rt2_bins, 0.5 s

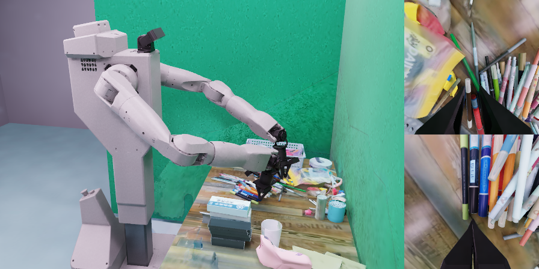R 648 -140 35, -19 12 -98, 59 81 -2, 0. L 765 52 56, 17 -21 -96, -75 -66 2, 28. Base. Head 0 60. Camera 579 -1677 898, -12 93 -34, 99 13 0

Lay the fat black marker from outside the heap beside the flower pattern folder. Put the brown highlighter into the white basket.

0 131 127 131 128 127 127 255 130 130 129 129 127 129 175 128 128 128 128 128
